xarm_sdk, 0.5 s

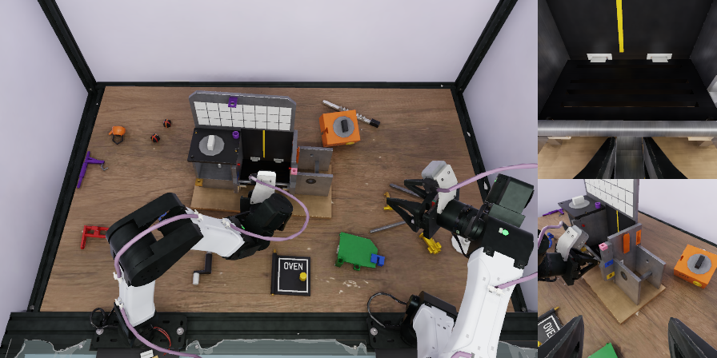R 214 -243 268, 66 66 -37, 71 -70 0, 53. L 335 31 63, 89 -8 -45, -8 -100 2, 17. Camera -178 25 979, 51 -1 -86, 0 -100 1
right.set_servo_cartesian([214.2, -242.7, 268.4, 179.2, -68.2, 45.9])
right.set_gripper_position(461)
left.set_servo_cartesian([334.9, 31.1, 63.1, 178.1, -63.2, -2.7])
left.set_gripper_position(146)

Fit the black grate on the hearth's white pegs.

right.set_servo_cartesian([214.5, -243.0, 268.5, 179.2, -68.2, 46.0])
left.set_servo_cartesian([346.7, 29.5, 63.1, 179.6, -62.4, -4.3])
left.set_gripper_position(0)
